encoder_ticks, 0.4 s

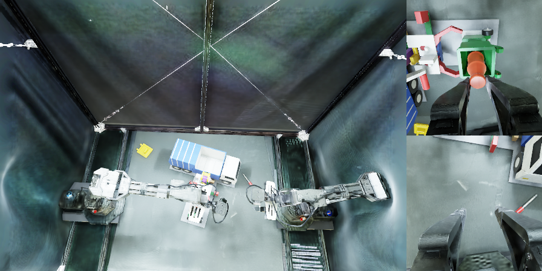R joints 8 -47 52 -10 55 16, -6 -240 192, 7 50 -86, 100 -8 3, 36. L joints -4 21 -17 0 84 8, -27 11 180, 0 -3 -100, -97 23 -1, 19. Camera -218 11 1257, 44 -2 -90, 3 -100 3
2138,1516,2638,1937,2676,2235,36,2002,2288,1854,2051,3002,2142,19

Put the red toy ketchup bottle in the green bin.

2138,1516,2638,1937,2676,2235,35,2001,2300,1912,2051,2944,2144,0
